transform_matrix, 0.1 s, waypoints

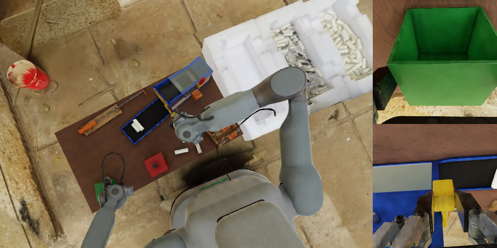R 422 50 358, 32 10 -94, -31 95 -1, 24. L 224 514 226, 10 40 -91, -97 23 0, 91. Camera 275 58 1493, 8 -4 -100, -38 -92 0
right matrix: -0.894 -0.310 0.324 0.422 -0.294 0.951 0.098 0.050 -0.338 -0.007 -0.941 0.358; gripper: 0.024
left matrix: -0.210 -0.973 0.099 0.224 -0.887 0.232 0.399 0.514 -0.411 -0.004 -0.912 0.226; gripper: 0.091

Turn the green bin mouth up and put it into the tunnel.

right matrix: -0.890 -0.315 0.330 0.422 -0.296 0.949 0.108 0.050 -0.347 -0.001 -0.938 0.358; gripper: 0.000
left matrix: -0.207 -0.974 0.097 0.224 -0.890 0.229 0.394 0.514 -0.406 -0.005 -0.914 0.226; gripper: 0.047
